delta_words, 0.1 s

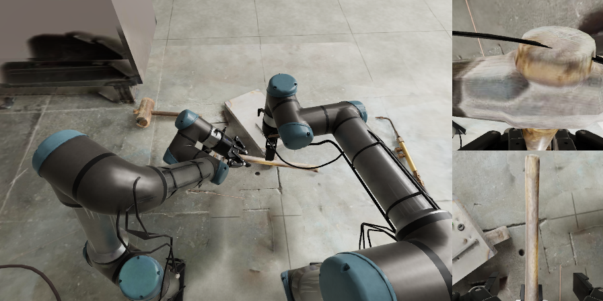R 134 819 522, 0 100 0, -17 0 -99, 88. L 63 926 537, 71 69 -13, 18 0 98, 30. Camera 1075, -2 84 53, 100 2 0

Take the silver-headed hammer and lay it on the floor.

R tipaway 0 L left 57 down 33 away 29 cw 2 tipleft 2 close 30
